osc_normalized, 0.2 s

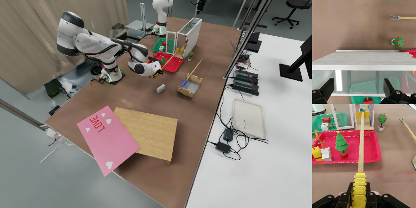R 428 -361 133, 2 79 -61, 100 -3 0, 24. L 519 291 403, -1 1 -100, -4 -100 -1, 87. Camera 846 -1158 864, -30 51 -81, 87 48 -2

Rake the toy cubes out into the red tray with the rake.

[0.001, 0.073, -0.001, 0.000, 0.000, 0.000, 1.00, 0.000, 0.000, 0.000, 0.000, 0.000, 0.000, -1.00]
